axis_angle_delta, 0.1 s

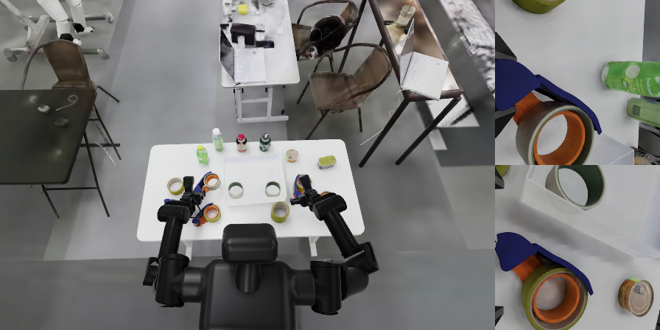R 502 -251 76, 51 24 -83, 44 -90 0, 104. L 510 289 72, 66 -8 -74, -2 -100 9, 43. Camera -100 -17 1474, 49 3 -87, 3 -100 -2

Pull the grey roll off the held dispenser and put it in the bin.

right position: -0.7 1.0 2.7; rotation: 0.00 -0.32 0.95 3.1; gripper: 10.7
left position: -0.8 0.0 2.1; rotation: -0.95 0.07 0.30 8.3; gripper: 0.0
